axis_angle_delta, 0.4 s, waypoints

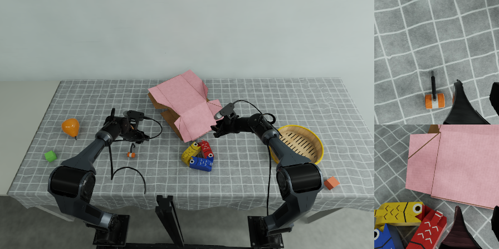R 386 -113 148, 47 58 -67, 72 -69 -10, 31. L 340 229 104, 26 -8 -96, -25 -97 2, 31. Camera -154 -21 939, 57 3 -82, 2 -100 -2

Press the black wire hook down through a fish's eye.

right position: 5.0 0.0 0.9; rotation: 0.41 -0.08 -0.91 12.5; gripper: 3.1
left position: 0.1 4.3 -1.3; rotation: 0.26 0.67 0.70 8.1; gripper: 3.2
